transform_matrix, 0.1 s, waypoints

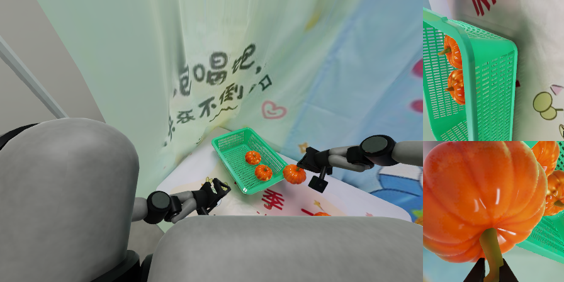R 414 -301 189, 40 23 -89, 27 90 35, 8. L 301 22 147, 36 -73 -58, -26 52 -81, 89. Base. Camera 66 61 686, 69 0 -72, 0 -100 1
right matrix: -0.876 0.265 0.403 0.414 0.377 0.898 0.227 -0.301 -0.302 0.350 -0.887 0.189; gripper: 0.008
left matrix: -0.894 -0.262 0.362 0.301 -0.447 0.517 -0.730 0.022 0.004 -0.815 -0.580 0.147; gripper: 0.089
base: 0.000 0.000 0.000

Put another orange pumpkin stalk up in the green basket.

right matrix: -0.868 0.292 0.402 0.418 0.397 0.894 0.208 -0.300 -0.298 0.340 -0.892 0.188; gripper: 0.000
left matrix: -0.896 -0.264 0.356 0.300 -0.443 0.520 -0.730 0.022 0.008 -0.812 -0.583 0.146; gripper: 0.090
base: 0.000 0.000 0.001
